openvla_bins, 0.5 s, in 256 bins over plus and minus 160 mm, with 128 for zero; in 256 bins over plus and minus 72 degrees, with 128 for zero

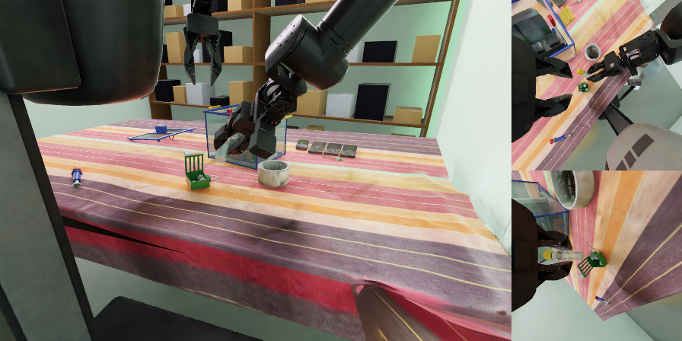R -90 -58 723, -58 42 70, -81 -36 -45, 26. L -141 -237 707, 2 100 3, -94 3 -34, 40. Camera 321, 0 -93 -38

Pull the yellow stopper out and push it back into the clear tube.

139 157 95 107 138 123 0 128 128 128 128 128 128 110
